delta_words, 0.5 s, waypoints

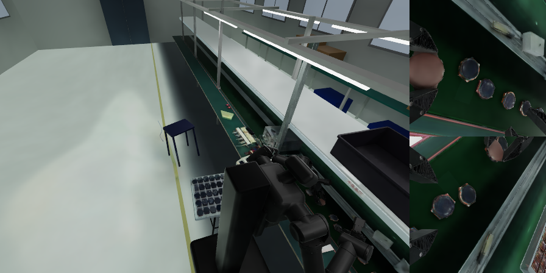R 914 1253 572, 36 70 61, 86 0 -51, 70. L 875 1273 790, 42 75 -51, -77 0 -64, 56. Camera 1350, 0 63 78, 100 0 0

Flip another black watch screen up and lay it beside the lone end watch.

R right 0 open 1 L right 2 up 5 tipaway 0 close 41
